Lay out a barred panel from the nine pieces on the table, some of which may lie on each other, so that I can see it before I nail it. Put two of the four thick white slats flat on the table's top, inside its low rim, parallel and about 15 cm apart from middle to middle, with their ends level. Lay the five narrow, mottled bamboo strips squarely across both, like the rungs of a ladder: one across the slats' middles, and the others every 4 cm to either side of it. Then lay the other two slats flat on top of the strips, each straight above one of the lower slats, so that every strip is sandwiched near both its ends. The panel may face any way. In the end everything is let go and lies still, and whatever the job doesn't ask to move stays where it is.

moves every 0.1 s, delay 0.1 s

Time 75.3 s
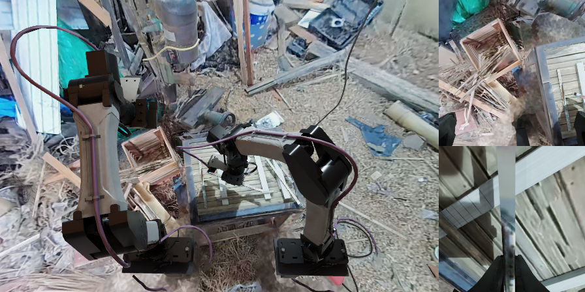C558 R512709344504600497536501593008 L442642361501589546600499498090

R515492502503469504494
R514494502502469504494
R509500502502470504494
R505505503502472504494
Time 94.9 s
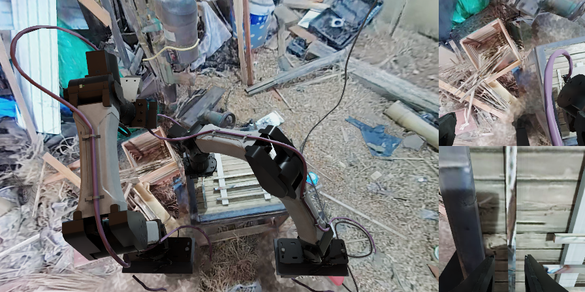C558 R482709349499600499599501515022 L442642361501589546600499498090

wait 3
R500504500
R500507500
R500513500
R500516500
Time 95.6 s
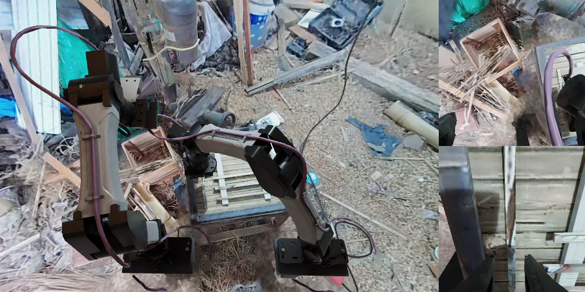C558 R482709349499600499599501515022 L442642361501589546600499498090

R501518499
R502518498
R501514499
R501513499
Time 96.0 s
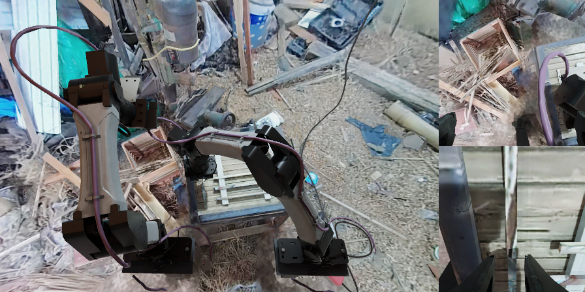C558 R482713349499600499599501515022 L442642361501589546600499498090

R501513499
R502514499
R502514499
R502511499
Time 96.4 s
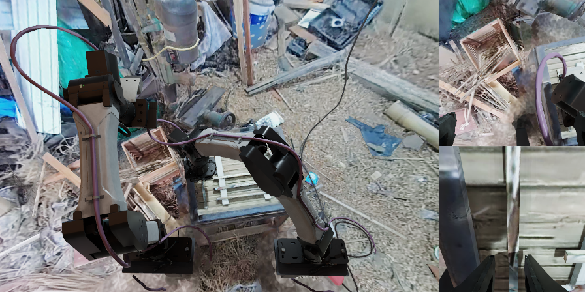C558 R482715349499600499599501515022 L442642361501589546600499498090

R503508498
R503506498
R503506498
R503505498
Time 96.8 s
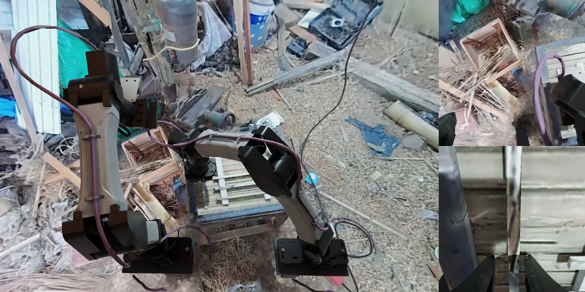C558 R482716349499600499599501515022 L442642361501589546600499498090

R503505498
R503504498
hold
hold
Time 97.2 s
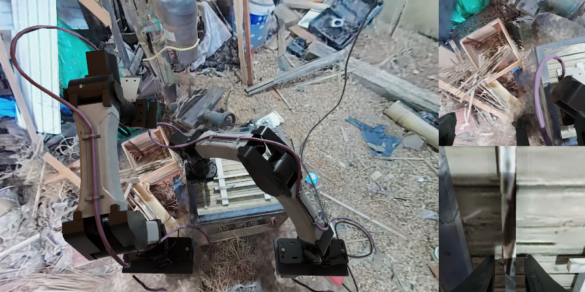C558 R482718348500600499599501515022 L442642361501589546600499498090

hold
hold
hold
hold
R500499501500500500478
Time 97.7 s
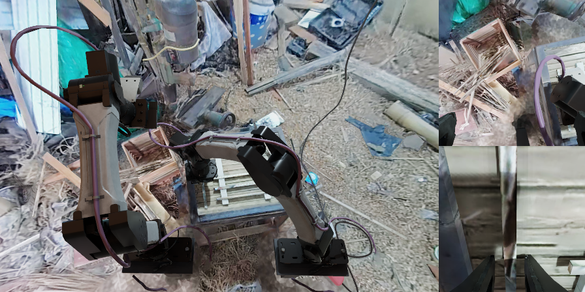C558 R482718348499600499599501515022 L442642361501589546600499498090

R500498501500500500478
R500498500500500500493
R500498501500500500494
R500499501500500500494
hold
R499494501
R498490502
R498482502
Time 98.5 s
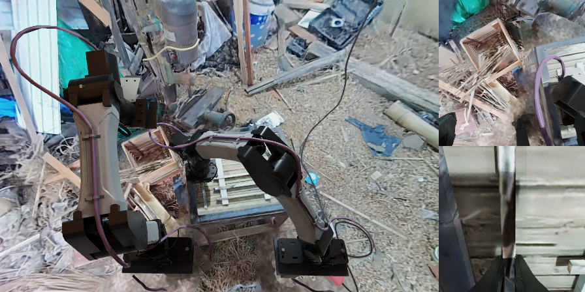C558 R483718348500600499599500515007 L442642361501589546600499498090

R496474503
R497469503501497501494
R498466502501495501494
R500469502501487501494
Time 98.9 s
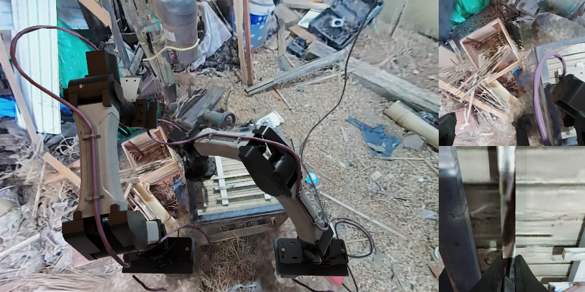C558 R482714349501600498599500515007 L442642361501589546600499498090

R501472502501481501494
R507478504501475502494
R512483507502473502494
R518485510502471502494
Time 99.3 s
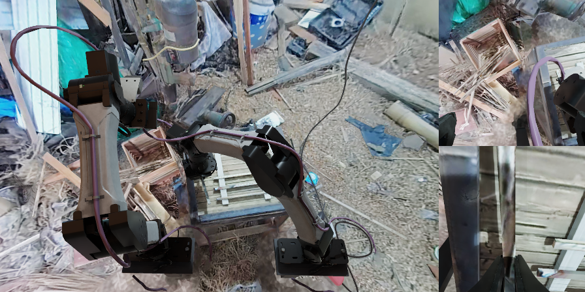C558 R482710349501600498595499532007 L442642361501589546600499498090

R524489512502471502494
R527491514501471502494
R527492515502470502494
R524491515502470503494
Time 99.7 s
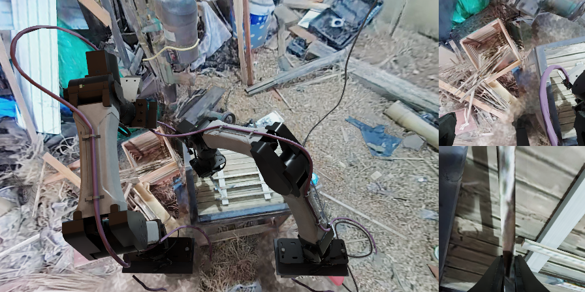C558 R490708351502600497583500555008 L442642361501589546600499498090

R523491515503469503494
R523491515503469503494
R524492515503469503494
R524492515503469503494
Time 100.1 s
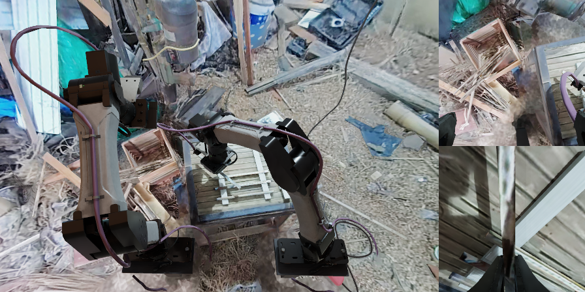C558 R497708354503600497568501573008 L442642361501589546600499498090

R524492515503469503494
R524492515503469503494
R524492514503469503494
R525492514503469503494
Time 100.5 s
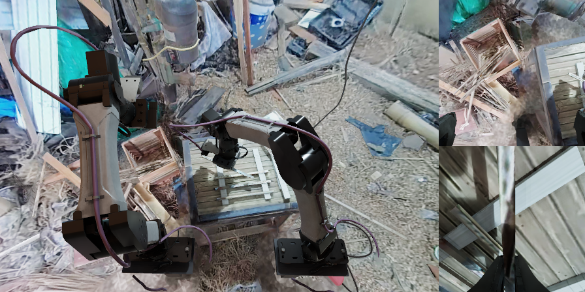C558 R506708359502600497543501590008 L442642361501589546600499498090

R525492514503469503494
R522494513503468503494
R519497511502468503494
R512503508502469503494
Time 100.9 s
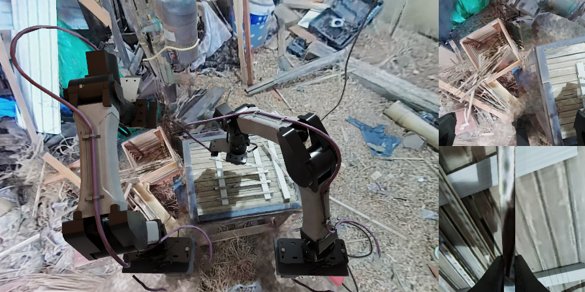C558 R513708362502600498516501599008 L442642361501589546600499498090

R507508505502471503494
R503506503502479503494
R501507503502486503494
R500507504502492503494
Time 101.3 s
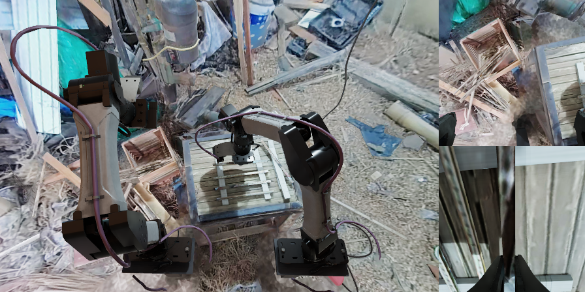C558 R516710363502600499492501600008 L442642361501589546600499498090

R500509503501495502494
R500508503500497502494
R501509502
R502512501
